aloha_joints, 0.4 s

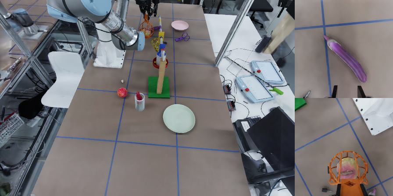R joints 20 -11 87 -123 104 193, 321 180 312, 0 0 -100, -88 48 0, 39. L joints -53 -86 -125 -92 -125 138, 391 466 200, 0 0 -100, 10 99 0, 40. Camera 406 -1129 996, -2 57 -82, 100 7 2
[-0.918, -1.505, -2.178, -1.600, -2.175, 2.405, 0.46, 0.351, -0.200, 1.511, -2.144, 1.807, 3.369, 0.45]

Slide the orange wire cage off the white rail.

[-0.918, -1.505, -2.178, -1.600, -2.175, 2.405, 0.46, 0.394, -0.463, 1.812, -2.193, 1.834, 4.054, 0.00]
